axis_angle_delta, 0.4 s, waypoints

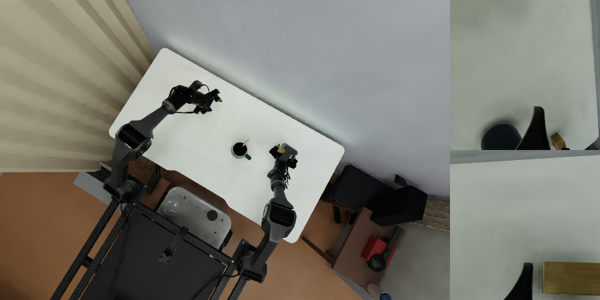R 523 -245 72, 69 -6 -72, -9 -100 0, 84. L 524 170 191, 33 -36 -87, 82 -35 46, 59. Camera 277 -26 1189, 8 5 -100, 50 -87 0

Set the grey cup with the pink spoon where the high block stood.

right position: -6.7 7.2 4.2; rotation: -0.07 -0.01 1.00 28.5; gripper: 10.0
left position: 0.0 0.0 0.0; rotation: -0.75 0.21 0.62 0.1; gripper: 6.0
